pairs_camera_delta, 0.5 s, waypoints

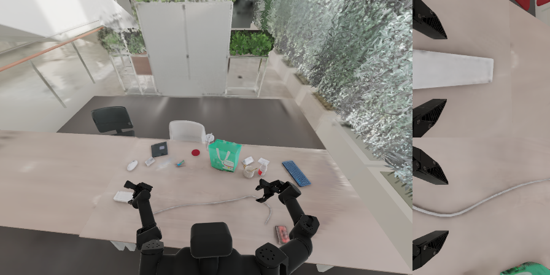R 402 462 1255, -49 54 68, 19 -70 69, 88. L -609 478 1273, -67 46 59, 13 -71 70, 108. Camera 1299, -1 -70 -71

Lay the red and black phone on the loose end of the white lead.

R: position x=+49 y=+53 z=-83 rotation rx=-0.7 ry=+19.7 rz=+18.1 grip=+20 | L: position x=+35 y=-25 z=-29 rotation rx=+0.4 ry=+0.0 rz=+0.2
